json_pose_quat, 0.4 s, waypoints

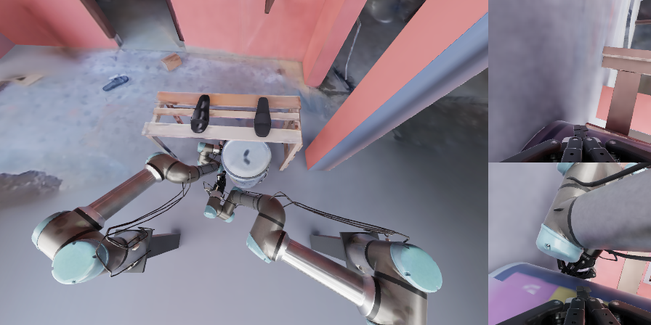R 452 153 142, 93 -18 -32, 35 18 92, 1. L 643 60 45, 0 -92 -40, 21 -39 90, 0. Camera 104 4 1178, 38 1 -92, 1 -100 -1
{"right": {"position": [0.452, 0.153, 0.142], "rotation": [0.493, 0.559, 0.589, 0.313], "gripper": 0.001}, "left": {"position": [0.643, 0.060, 0.045], "rotation": [0.546, 0.831, 0.088, -0.059], "gripper": 0.000}}

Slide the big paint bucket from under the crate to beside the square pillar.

{"right": {"position": [0.455, 0.149, 0.139], "rotation": [0.494, 0.560, 0.589, 0.311], "gripper": 0.000}, "left": {"position": [0.641, 0.060, 0.046]}}
